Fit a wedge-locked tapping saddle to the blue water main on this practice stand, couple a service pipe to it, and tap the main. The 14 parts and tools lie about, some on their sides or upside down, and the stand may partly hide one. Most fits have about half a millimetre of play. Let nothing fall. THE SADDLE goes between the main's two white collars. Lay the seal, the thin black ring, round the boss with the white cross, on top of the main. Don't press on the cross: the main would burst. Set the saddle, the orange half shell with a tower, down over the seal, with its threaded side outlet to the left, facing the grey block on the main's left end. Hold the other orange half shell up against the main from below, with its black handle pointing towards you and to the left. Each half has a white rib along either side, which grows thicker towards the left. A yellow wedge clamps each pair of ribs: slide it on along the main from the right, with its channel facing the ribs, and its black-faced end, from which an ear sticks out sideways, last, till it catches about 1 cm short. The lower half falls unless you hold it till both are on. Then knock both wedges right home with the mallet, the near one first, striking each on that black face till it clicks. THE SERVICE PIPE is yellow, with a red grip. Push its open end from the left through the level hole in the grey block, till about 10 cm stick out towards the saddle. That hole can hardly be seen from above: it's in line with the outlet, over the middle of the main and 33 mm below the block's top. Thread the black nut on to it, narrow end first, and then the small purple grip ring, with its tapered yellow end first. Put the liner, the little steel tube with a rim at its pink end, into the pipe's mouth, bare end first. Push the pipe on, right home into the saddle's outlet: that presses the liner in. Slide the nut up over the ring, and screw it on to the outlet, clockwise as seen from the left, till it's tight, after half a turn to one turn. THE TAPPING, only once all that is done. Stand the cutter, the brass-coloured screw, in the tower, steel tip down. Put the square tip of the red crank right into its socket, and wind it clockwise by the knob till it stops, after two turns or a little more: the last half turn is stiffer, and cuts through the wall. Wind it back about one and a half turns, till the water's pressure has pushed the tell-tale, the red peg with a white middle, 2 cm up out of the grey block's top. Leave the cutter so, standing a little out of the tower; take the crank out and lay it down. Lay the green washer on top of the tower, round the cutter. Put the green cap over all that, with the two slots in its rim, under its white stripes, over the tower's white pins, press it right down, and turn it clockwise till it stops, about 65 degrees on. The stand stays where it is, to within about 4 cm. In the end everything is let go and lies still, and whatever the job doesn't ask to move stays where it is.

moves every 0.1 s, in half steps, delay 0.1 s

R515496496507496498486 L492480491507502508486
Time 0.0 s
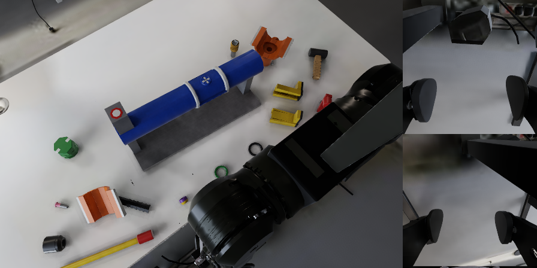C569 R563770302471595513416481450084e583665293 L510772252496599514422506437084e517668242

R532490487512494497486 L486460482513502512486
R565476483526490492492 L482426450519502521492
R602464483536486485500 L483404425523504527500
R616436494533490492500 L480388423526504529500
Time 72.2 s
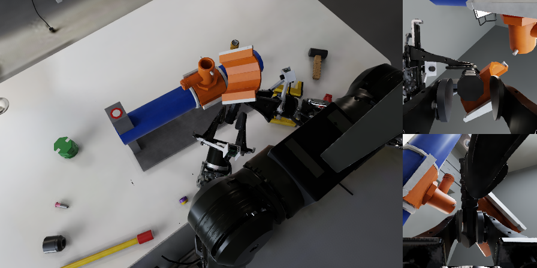C569 R521653337409465522508433426021e617650309 L522659331529457585406469516043e511667235

L505490516
L502496507
L502500501498502499466
L502500501498500499466e486500499
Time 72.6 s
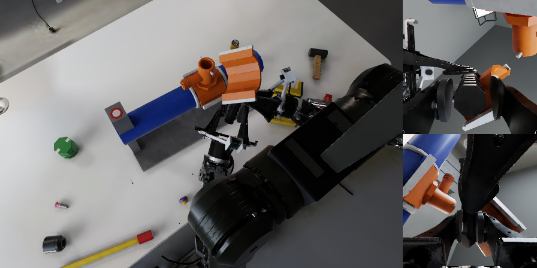C569 R521653337409465522508433426021e617650309 L522658333529457586406469516031e512668238

L502500501499500502479e486500499
L503500500499502502487
L501500498499502502487
L501500498499502502487
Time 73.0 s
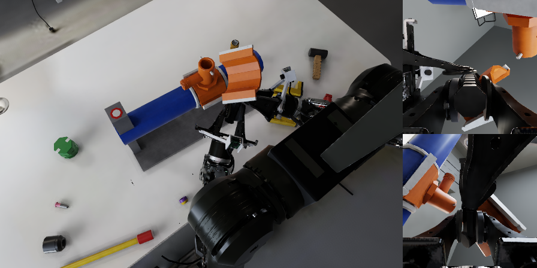C569 R521652338409465522508433426021e617650309 L522658334528457586406469516024e511668238

hold
hold
hold
hold
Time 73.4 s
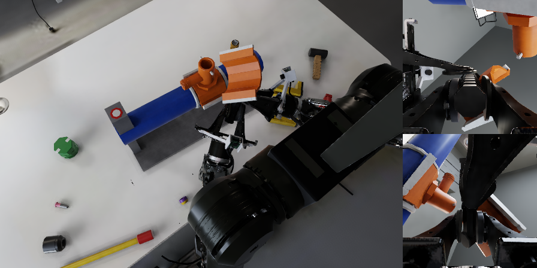C569 R521652337409465522508433426021e617650309 L522658333529458586406469516024e510668238

hold
hold
hold
R500502500499500502516
R500502500499500502516
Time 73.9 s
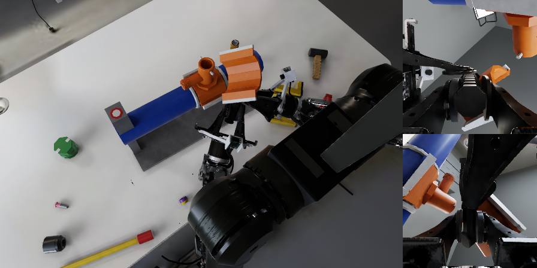C569 R521652337409464522509433426025e617650309 L522658333530459586407468517024e510668238

R499502502500500500511
L496496502
L496496502
L497498500
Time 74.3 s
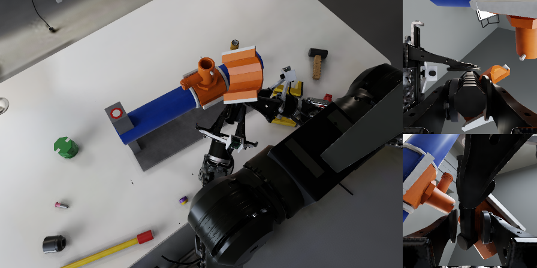C569 R521652337409464521509433426035e617650310 L523659333531459586407468518024e510668238

hold
R518514496500500497500
R534524491499500494500
R564534497501504486500
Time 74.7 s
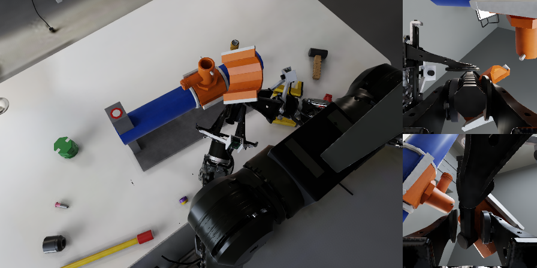C569 R523653336409463521510434426035e619647310 L523659333531459586407469518024e510668237

R588540513504510478500e563428519 L500498500
R587538537507520463500e566410539 L495512484495498506490
R574534552510522450500 L488528469488498513490
R568526563510524450500 L480558440471496526490
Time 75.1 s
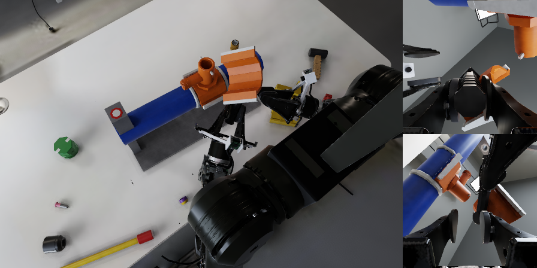C569 R537660342407478530490437423035e627637312 L522659332531460586407467518024e509667236

R569528568511528448500 L474582421458496536490
R569532568509528447500 L472598407454496543490
R569530565508528449500 L468602405451496546490
R567530567508528449500 L465596419452494544490
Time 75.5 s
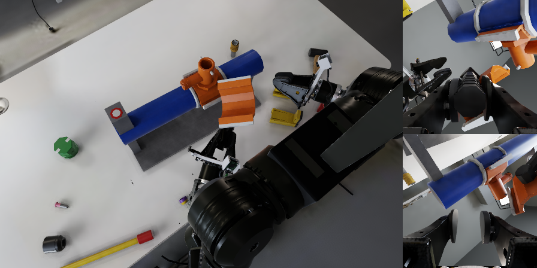C569 R552667359415510552449456426035e634622318 L516678316533498594419447527024e503659221

R567528567508528449500 L464586434455492544490
R566524566508526452500 L463572470464490535490
R564520562509524454500 L464562498473490527490
R557518554506522462500 L472546521484492515490
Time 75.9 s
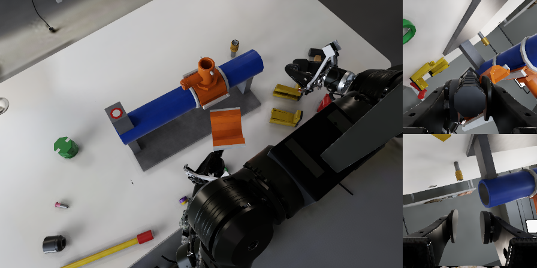C569 R566672374436532570424483438035e635614322 L509694308524531592432437539024e501654215

R548512546504520468500e502496497 L478532533494496508490
R539510534502516474500e503504490 L489512524
R533506527504514481500 L497504510
R517506510500506490500
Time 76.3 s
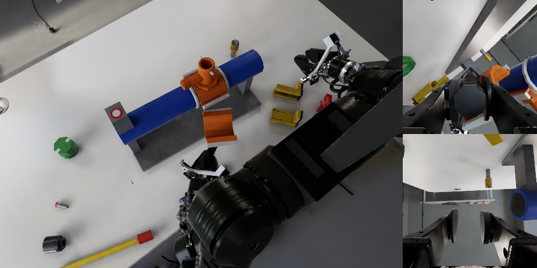C569 R574674381451541577416498447035e635612323 L506698312521534592434436539024e501657218

R503502502
hold
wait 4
L497506518501498498490
L496510532502496497490
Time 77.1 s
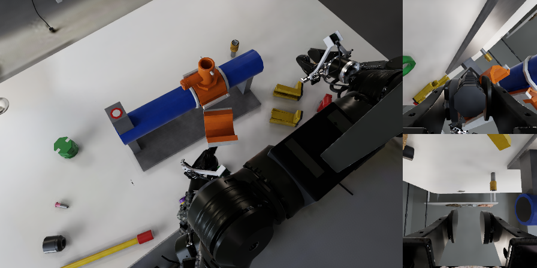C569 R576675381453542577415501448035e635612323 L506698313521534592434436539024e502658220

L504506552504482495490
L511502563504468495490
L515500571505460496490
L514502572505456496490
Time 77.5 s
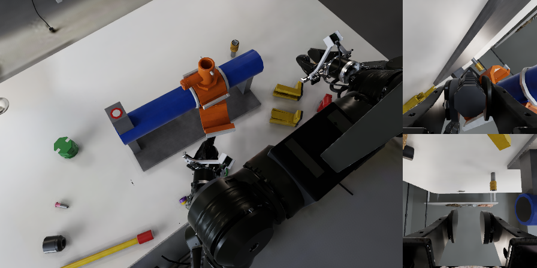C569 R576675381453542577415501448035e635612323 L506701323503533594427436525024e510663227

L506504566506460499490
L503504557504466501490
L487502548510480507490
L477498545516492512490e476516542
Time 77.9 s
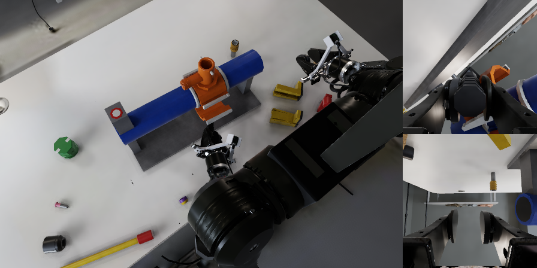C569 R576675381453542578415501448035e635612323 L506702334481530594424435505024e519667237

L476484532519498514490e463512527
L481474519519500514490
L491482506512500507490
L497496500
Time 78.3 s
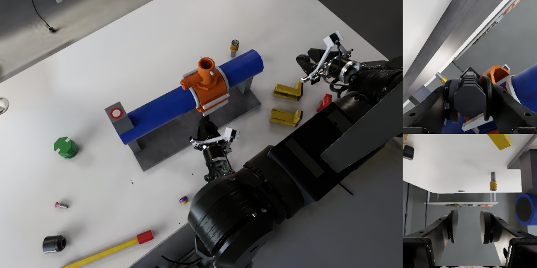C569 R576675381453542578415501448035e635612323 L502699338477517596429429495024e517668242

hold
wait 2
L500490500502502504490
L500482500
L500476500
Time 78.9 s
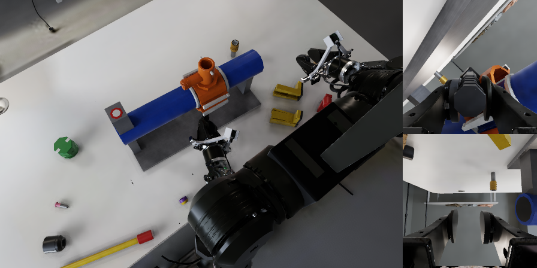C569 R576675381453542578415501448035e635612323 L502697339477515596430429495024e516668241

L500476497502500501490e481498489
L501480496e478498489
L501482496
L498486499
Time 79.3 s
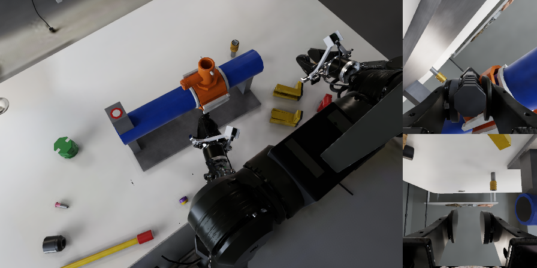C569 R576675381453542578415501448035e635612323 L502694338477515596430429495024e514668240

L500492500
hold
hold
L502494504497500500490
L503488510497500498490
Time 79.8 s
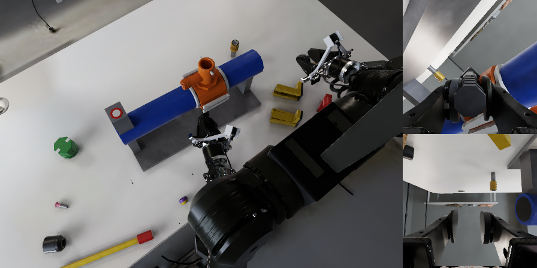C569 R576675381453542578415501448035e635612323 L502693339477515596430428495024e514668240

L501488508
L498488509
L500488510
L501488508
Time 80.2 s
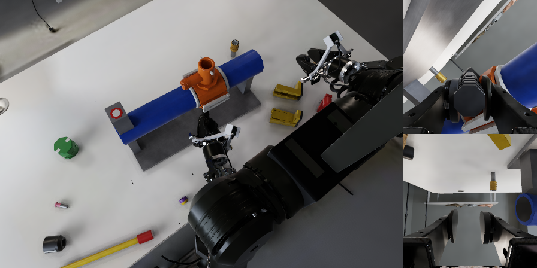C569 R576675381453542578415501448036e635612323 L502693338477518596430429496024e514668239

L501488508
L500488510
L500488510
L501488508
L501488506
L500486503
L500486503
L502488504
L502490504
L500490503
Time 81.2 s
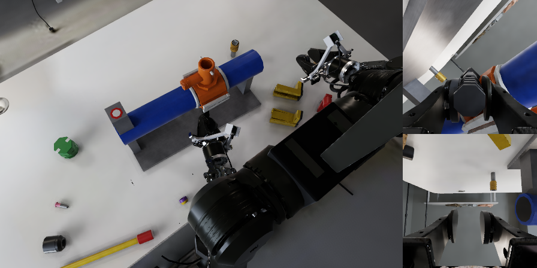C569 R576675381453542578415501448036e636613322 L502692338477518596430429497024e514668239

L500490503
L500490503
L500492503
L500492503
L500492503
Re503518475 L502492504
Re504536454 L502492504
Re502550440 L500494503
Re498550442 L500494503
R502496504 L500494503
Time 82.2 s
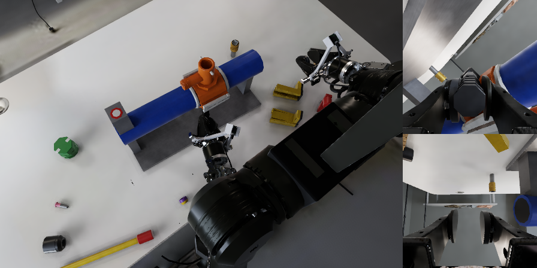C569 R575676381453543577415500448036e636618316 L502692338477518596429429497024e514668239

R503496502 L500494503
R503500500 L500494503
R503502500 L500494503
L500494503
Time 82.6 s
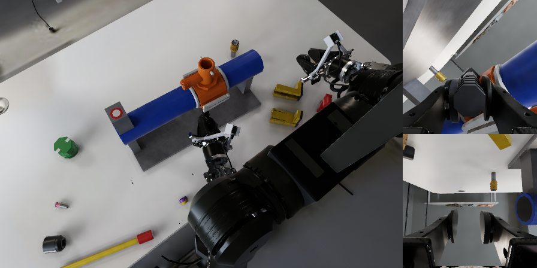C569 R576675381453543577415501448036e636620313 L502692338477518596429429497024e514668239

L500496503
L500496503
L500496503
L500496503
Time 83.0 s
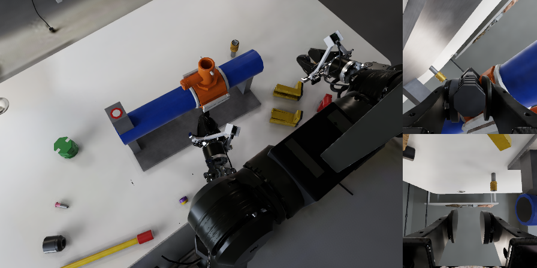C569 R576675381453543577414501448036e636621312 L502692338477518596429429497024e514668239

R502510484496494495516 L500496503
R504520468491486488516 L500496503
R505536439483472480508 L500496503
R507546420477460471500 L500496503
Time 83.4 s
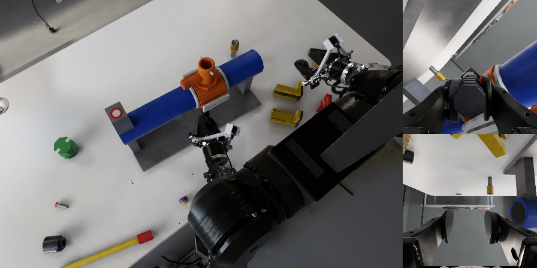C569 R576678376449549571420503440051e637618313 L502692338477518596429429497024e514668239

R510552406473454465500 L500496503
R512554400471450466500 L500496503
R513552398471450466500 L500496503
R518552399471452466500 L500496503
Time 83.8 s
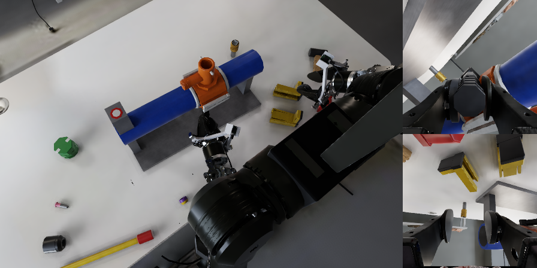C569 R577686361444568547441506420051e637610318 L502692338477518596429429497024e514668239

R518546419474460471500 L500496503
R521542438481466476500 L500496503
R516532462489472482500 L500496503
R513526475493480485500 L500496503
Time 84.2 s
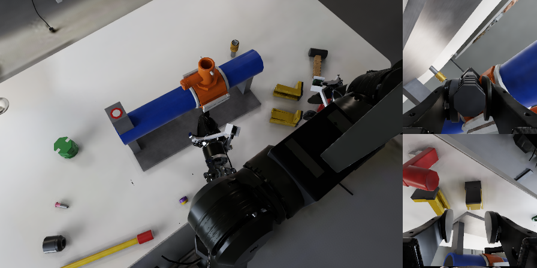C569 R581696344450585517467500406051e636607325 L502692338477518596429429497024e514668239

R506514492498490493500 L500496503
R501504498 L500496503
L500496503
L500496503
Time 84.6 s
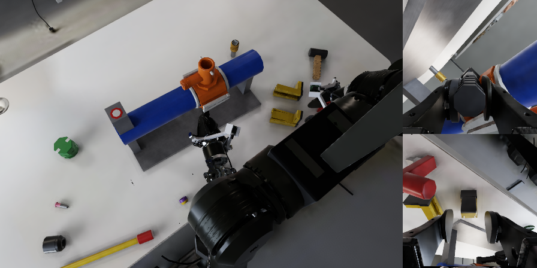C569 R582698343452587515471500404051e635608326 L502692338477518596429429497024e514668239

L500496503
L500496503
L500496503
L500496503
L500496503
L500496503
R491512506 L500496503
R481524513500502503500 L500496503
R470532520504504505500 L500496503
R467538521504504505500 L500496503
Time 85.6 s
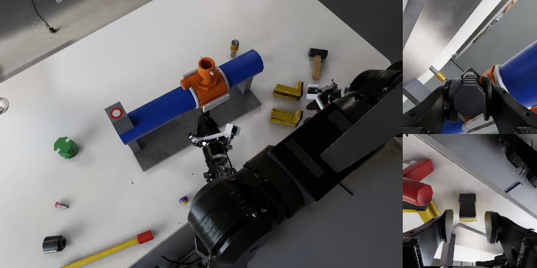C569 R580702343453587514472500404051e635614324 L502692338477518596429429497024e514668239

R471532513500502503500 L500496503
R476526512 L500496503
R483512510502500501500 L500496503
R494504505 L500496503
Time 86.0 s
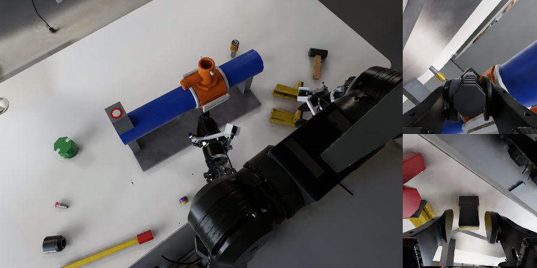C569 R577707344453587514471500404051e633622321 L502692338477518596429429497024e514668239

R498500503502498501465 L500496503
R499500502502498501465 L500496503
R499500502500500500479 L500496503
R500500500500500500487 L500496503
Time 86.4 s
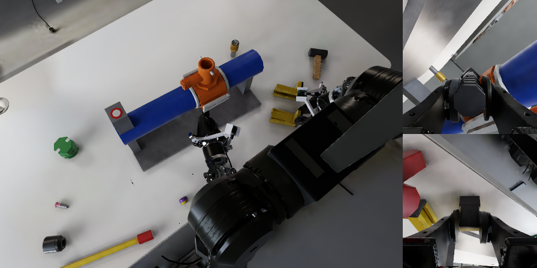C569 R577708345453587514472500404030e633622322 L502692338477518596429429497024e514668239

R499500502500500500487 L500496503
R500500500500500500487 L500496503
L500496503
L500496503
L500496503
L500496503
R500478497 L500496503
R499454494498496499490 L500496503
R494432495509490502490 L500496503
R492422501520486503490 L500496503
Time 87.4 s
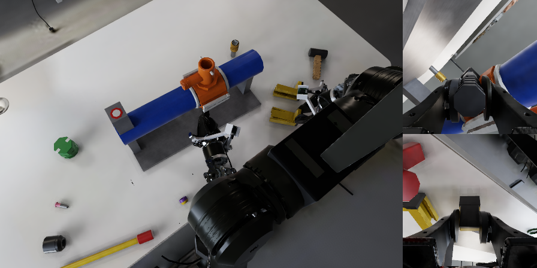C569 R575700345451586516473502404030e634617323 L502692338477518596429429497024e514668239

R481442499534482505490 L500496503
R477468501544480505490 L500496503
R471478506548480508490 L500496503
R467476508553478509490 L500496503
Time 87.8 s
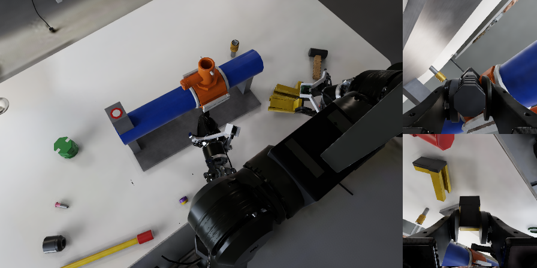C569 R571691349445576534486532406030e635612323 L502692338477518596429429497024e514668239

R468474513556478509490 L500496503
R467474515554480510490 L500496503
R467472515556480509490 L500496503
R466470519557480507490 L500496503
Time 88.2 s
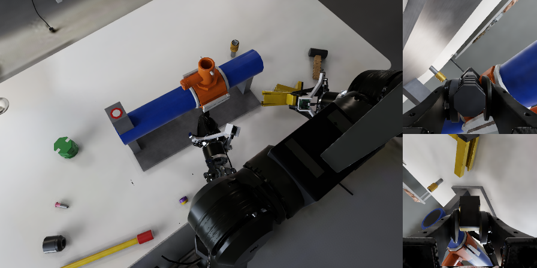C569 R564685352434555551499567426030e636617317 L502692338477518596429429497024e514668239

R466470519557480507490 L500496503
R467470521557480507490 L500496503
R466468519557480507490 L500496503
R463466520558480508490 L500496503
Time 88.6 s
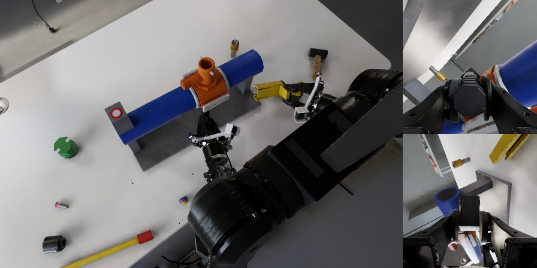C569 R558678355424531557506591459030e634625312 L502692338477518596429429497024e514668239

R463464517556480509490 L500496503
R464464515554480508490 L500496503
R454478508541484508490e471558466 L500496503
R443494503530488507490e460570463 L500496503
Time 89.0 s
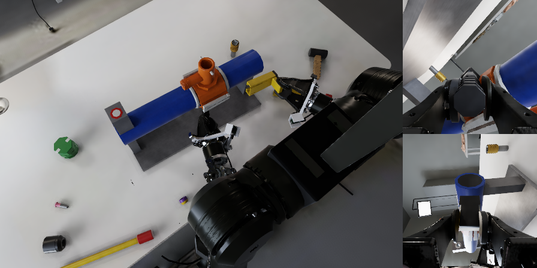C569 R550672356414508551506600494030e631633308 L502692338477518596429429497024e514668239

R450506500518496506490 L500496503
R458510499509498502490 L500496503
R474508498 L500496503
R487498501 L500496503
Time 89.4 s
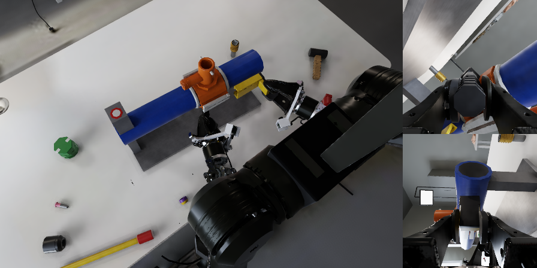C569 R542675356413504549506600501030e626641304 L502692338477518596429429497024e514668239

R496496502 L500496503
R499496502 L500496503
L500496503
L500496503
L500496503
L500496503
R494502495500500507490 L500496503
R487504491497500510490 L500496503
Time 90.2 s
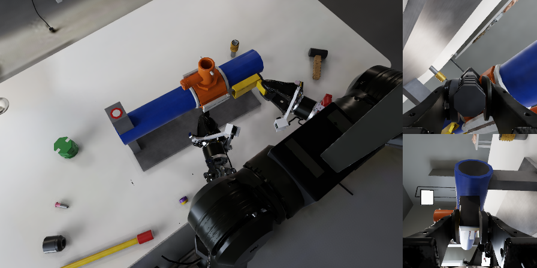C569 R542674356413502549504600502030e625642304 L502692338477518596429429497024e514668239

R482506484496500509490 L500496503
R481502486496500509490 L500496503
R483502490498500506490e483518475 L500496503
R488502493e485516477 L500496503
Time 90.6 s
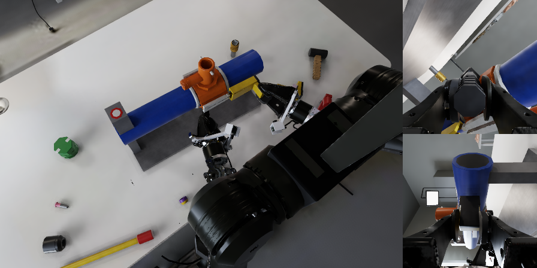C569 R539675354413498549498600500030e622645302 L502692338477518596429429497024e514668239

R491506496 L500496503
R492508494 L500496503
R492508494 L500496503
R491506496 L500496503
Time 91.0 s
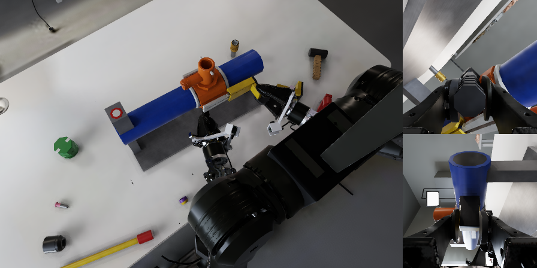C569 R538676354413498550498600500030e620647299 L502692338477518596429429497024e514668239

R488500493e489510482 L500496503
R484494488e488510479 L500496503
R490494493 L500496503
R498496499 L500496503
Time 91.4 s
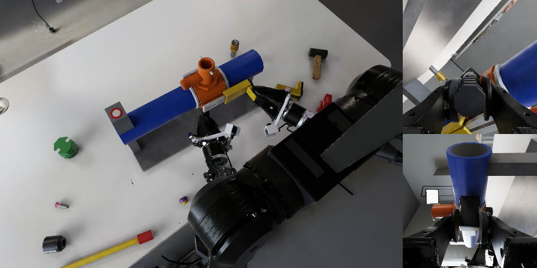C569 R535676352412498548498600500030e619649297 L502692338477518596429429497024e514668239

L500496503
L500496503
L500496503
L500496503
L500496503
L500496503
L500496503
R489496494 L500496503
R479496487499500502490 L500496503
R471498481 L500496503
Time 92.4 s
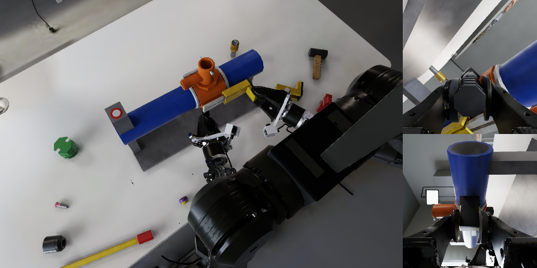C569 R534676352413499549498600500030e618650296 L502692338477518596429429497024e514668239

R465498479 L500496503
R462498477 L500496503
R464498478 L500496503
R464498478 L500496503
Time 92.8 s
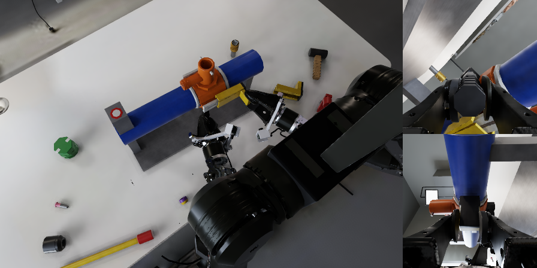C569 R528676348413499550498600500030e614652293 L502692338477518596429429497024e514668239

R464498478 L500496503
R465500479 L500496503
R469500482502498501490 L500496503
R478498489 L500496503
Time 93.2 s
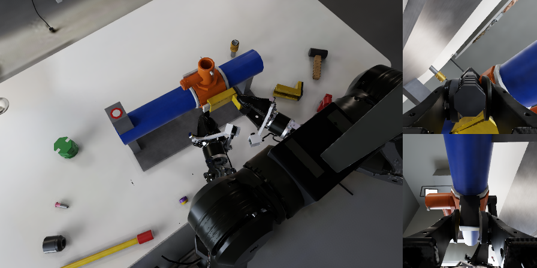C569 R523676345413498550498600500030e611654291 L502692338477518596429429497024e514668239

R488500493e498504509 L500496503
R491498496e502502511 L500496503
R491498496 L500496503
R492498497 L500496503
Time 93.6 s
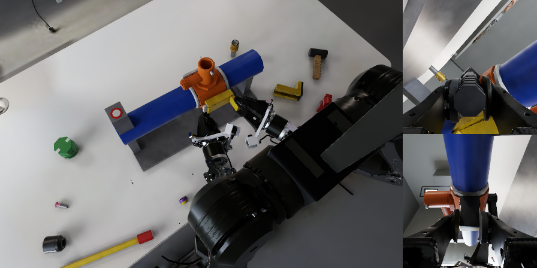C569 R523676345414498551498600500030e610655291 L502692338477518596429429497024e514668239

R492498497 L500496503
R492496497 L500496503
R494496498 L500496503
R497500498 L500496503
R500502497500498500490 L500496503
R501500498500500500514 L500496503
R501500498500500500514 L500496503
R501500498500500500510 L500496503
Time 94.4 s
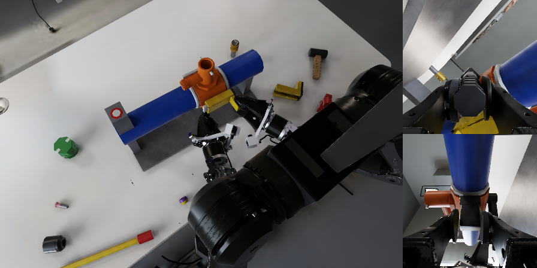C569 R522675345414497550497600501042e610655292 L502692338477518596429429497024e514668239

R501506498e507498510 L500496503
R501506498e507498510 L500496503
R502506497 L500496503
R503504500 L500496503
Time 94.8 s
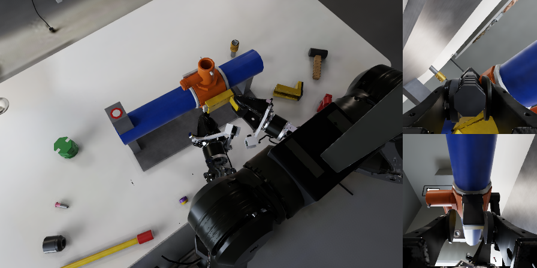C569 R522675344413496550496600501042e610655292 L502692338477518596429429497024e514668239

R503504500 L500496503
R503504500 L500496503
L500496503
L500496503
L500496503
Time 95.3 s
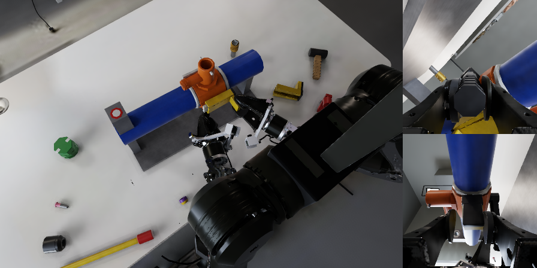C569 R522675344413497550497600501042e611654293 L502692338477518596429429497024e514668239

R519502487500500497500 L500496503
R541504475 L500496503
R565508479486510502500 L500496503
R579510494474522505500 L500496503
